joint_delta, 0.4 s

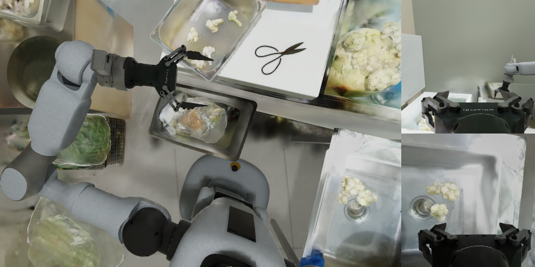R joints -151 20 108 109 -6 11 -70, 292 -553 39, 24 4 -97, 96 12 24, 102. L joints 147 -2 -127 -106 -88 21 64, 389 181 442, 21 -97 -11, -98 -21 0, 102. Camera 285 103 1019, -2 11 -99, 33 -94 -11

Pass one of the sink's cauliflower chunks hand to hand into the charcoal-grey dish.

R495496496508478497502500 L500520500514492498504500
